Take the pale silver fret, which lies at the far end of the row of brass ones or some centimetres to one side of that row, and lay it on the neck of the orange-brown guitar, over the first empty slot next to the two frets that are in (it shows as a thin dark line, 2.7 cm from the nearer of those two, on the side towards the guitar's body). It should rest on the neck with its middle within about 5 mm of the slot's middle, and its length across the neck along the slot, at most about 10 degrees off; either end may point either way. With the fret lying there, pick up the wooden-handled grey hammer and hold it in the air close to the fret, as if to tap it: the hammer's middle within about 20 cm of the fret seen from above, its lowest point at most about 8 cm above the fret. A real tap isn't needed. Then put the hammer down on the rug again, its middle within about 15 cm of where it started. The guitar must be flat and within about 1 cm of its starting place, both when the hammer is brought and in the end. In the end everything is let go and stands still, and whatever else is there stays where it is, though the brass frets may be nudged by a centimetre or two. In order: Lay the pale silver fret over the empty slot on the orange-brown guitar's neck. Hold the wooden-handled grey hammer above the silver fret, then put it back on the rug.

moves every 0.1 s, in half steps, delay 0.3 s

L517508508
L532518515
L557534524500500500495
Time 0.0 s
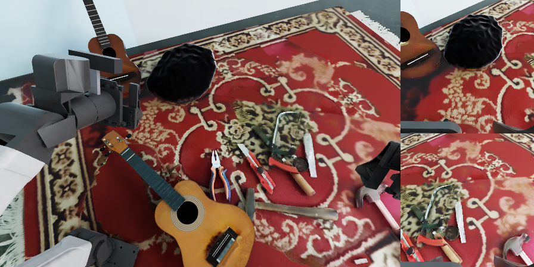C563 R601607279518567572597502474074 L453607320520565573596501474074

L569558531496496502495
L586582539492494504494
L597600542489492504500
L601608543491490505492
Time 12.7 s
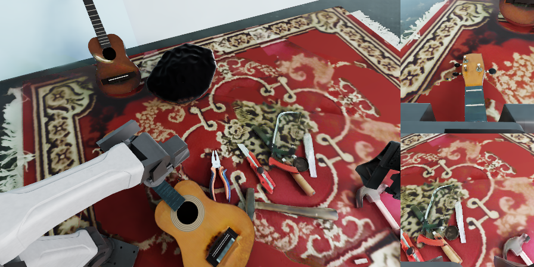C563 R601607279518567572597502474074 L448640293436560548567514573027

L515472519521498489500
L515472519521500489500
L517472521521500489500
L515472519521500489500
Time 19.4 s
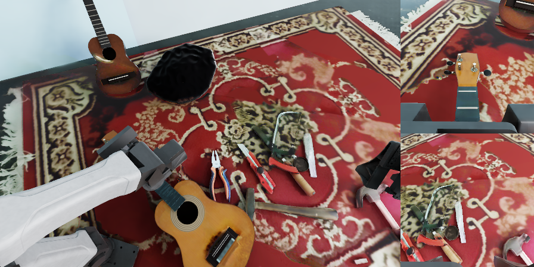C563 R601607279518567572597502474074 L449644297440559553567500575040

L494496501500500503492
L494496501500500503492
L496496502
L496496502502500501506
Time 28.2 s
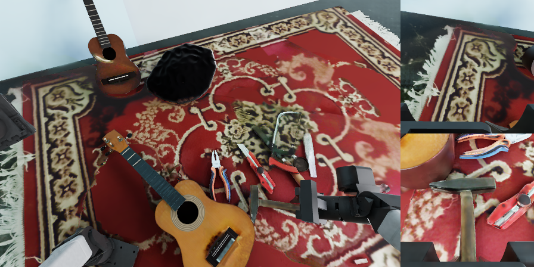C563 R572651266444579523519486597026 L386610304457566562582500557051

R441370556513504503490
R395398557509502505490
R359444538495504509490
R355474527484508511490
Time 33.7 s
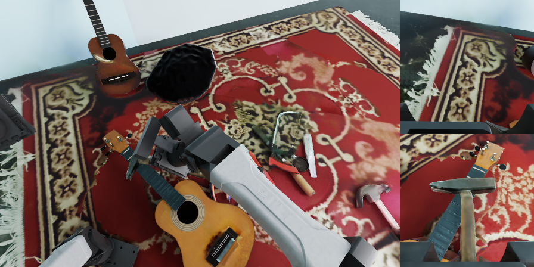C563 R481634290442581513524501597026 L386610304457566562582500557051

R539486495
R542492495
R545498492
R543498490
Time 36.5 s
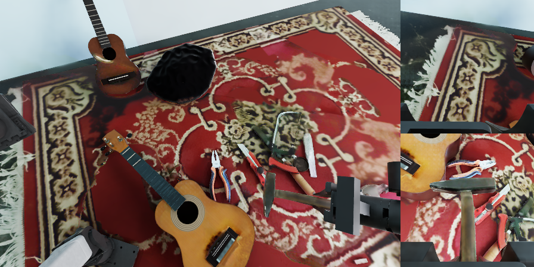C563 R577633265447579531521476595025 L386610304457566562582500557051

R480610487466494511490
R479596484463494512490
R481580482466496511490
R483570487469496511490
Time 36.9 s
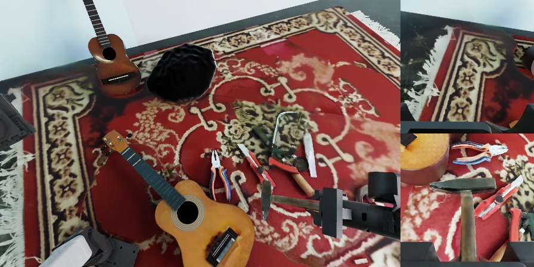C563 R576647265445579526517480596025 L386610304457566562582500557051

R484556488473496509490
R485548491475496509490
R486536495481496508490
R488532499484498508490
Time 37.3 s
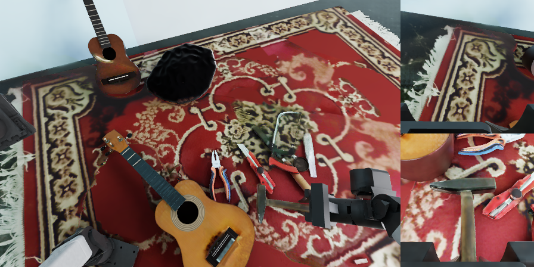C563 R575656264442580515517493598025 L386610304457566562582500557051

R487526500487498507490
R487524500487498507490
R487522500487498507490
R487522500487498507490
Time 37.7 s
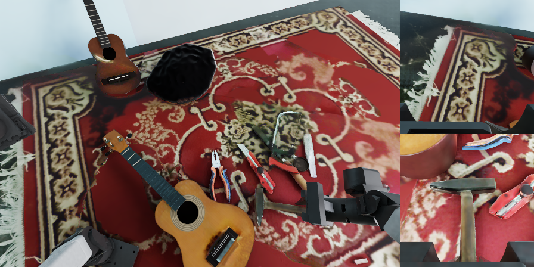C563 R575658263442580513517497599025 L386610304457566562582500557051

R487520500488498506490
R488520499489498507490
R490518497489498507490
R494512495492500504490
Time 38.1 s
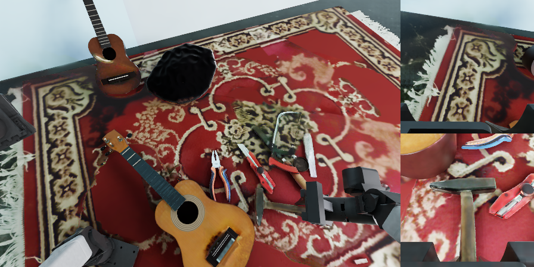C563 R575659264441580512517497599025 L386610304457566562582500557051

R497506498
R500504497
R500504497
R500504497
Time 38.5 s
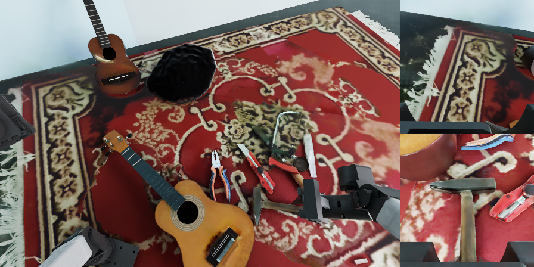C563 R574661264439579509516501599025 L386610304457566562582500557051

R501504496
R501502496
R502502497
R502502497
R501502498
R501502498
R501502498
R501502498
R501502498
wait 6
R501502498500500500527
R501502498500500500527
R501502498500500500526
R501502498500500500505
hold
hold
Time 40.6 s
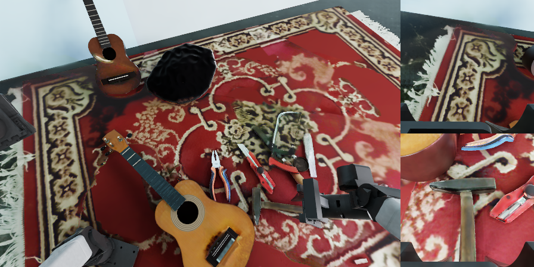C563 R574661264439579509516501599054 L386610304457566562582500557051

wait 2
R502496497501500498500
R502488497504500498500
R507474498512502497500
R510460497518502496500
R514442495525504494500
R518436493528506494500
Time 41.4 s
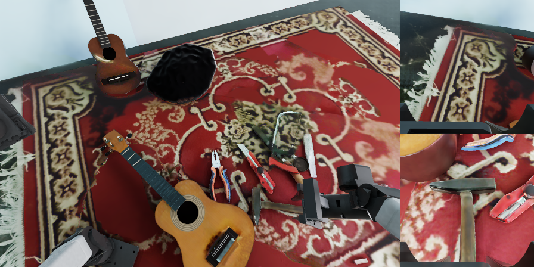C563 R574660264439579510516500599052 L386610304457565562582500557051

R520442490528508494500
R520450488525508494500
R515464487516506495500
R514474488512506497500
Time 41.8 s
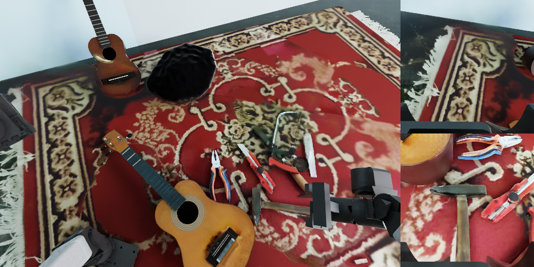C563 R576650265442578523518485597052 L386609304457565562582500557051

R510488487507504498500
R505496486
R503500487
R503500487
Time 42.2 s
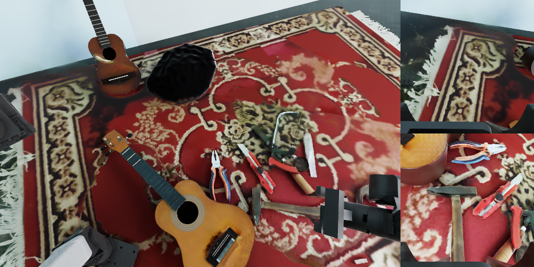C563 R578645265445577531521476595052 L386609304457565562582500557051

R503500487
R503500487
R503500492
R502500497
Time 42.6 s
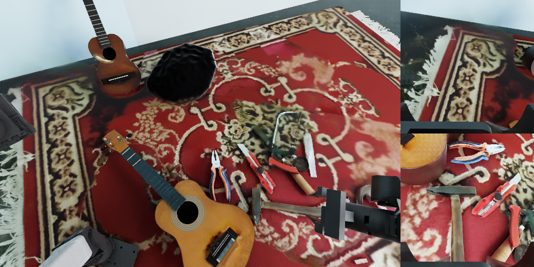C563 R578645264445577532521476595052 L386609304457565562582500557051

hold
hold
hold
hold
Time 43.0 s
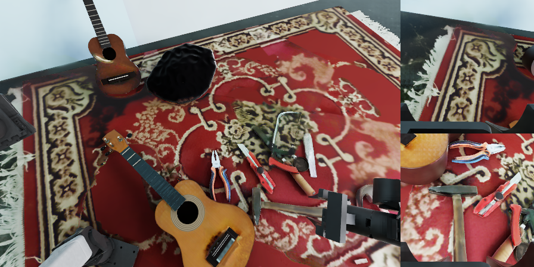C563 R578645264445577532521476595052 L386609304457565562582500557051

hold
hold
hold
hold
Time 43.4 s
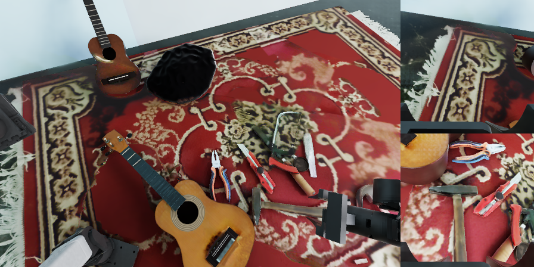C563 R578644264445577532521476595052 L386609304457565562582500557051

hold
hold
hold
hold
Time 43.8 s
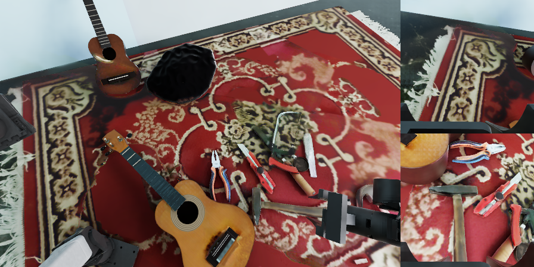C563 R578644264445577532521476595052 L386609304457565562582500557051

hold
hold
hold
hold
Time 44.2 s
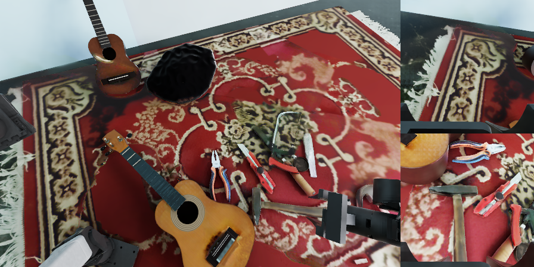C563 R578644264445577532521476595052 L386609304457565562582500557051

done
